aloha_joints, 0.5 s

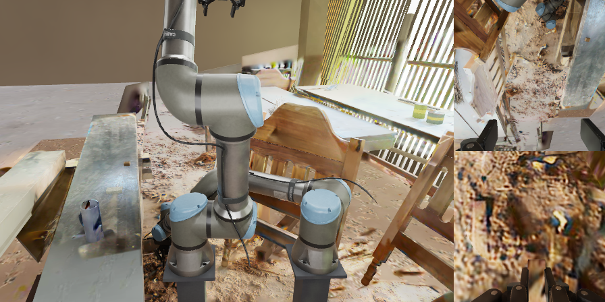R joints -34 -183 -44 -54 108 -118, 456 384 26, -38 5 -92, 14 99 0, 19. L joints -94 -71 -49 -111 102 167, 293 107 1198, 59 18 -78, -25 97 4, 88. Camera -853 108 1151, 93 -2 -36, -3 -100 0
[-1.648, -1.242, -0.861, -1.945, 1.788, 2.911, 1.00, -0.600, -3.194, -0.770, -0.936, 1.891, -2.066, 0.22]

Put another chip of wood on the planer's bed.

[-1.648, -1.242, -0.861, -1.945, 1.788, 2.911, 1.00, -0.625, -3.096, -0.818, -0.988, 1.886, -2.091, 0.00]
